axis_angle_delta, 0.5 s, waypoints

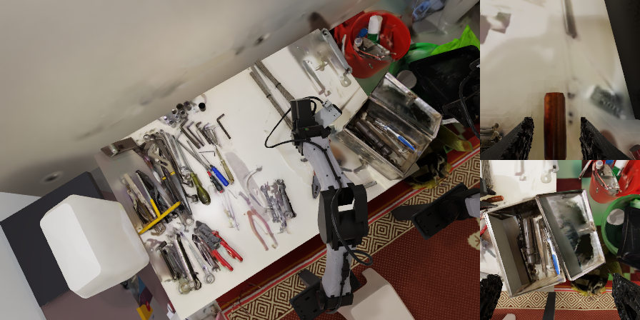R 274 -272 306, 44 1 -90, 0 -100 -1, 94. L 445 -57 14, 10 -62 -78, -99 -16 1, 40. Camera 316 335 1032, 16 -10 -98, -53 -85 0

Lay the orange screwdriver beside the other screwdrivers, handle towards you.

right position: 0.0 0.0 0.0
left position: 0.1 0.0 -0.2; rotation: 0.64 0.39 0.66 0.4; gripper: 3.6
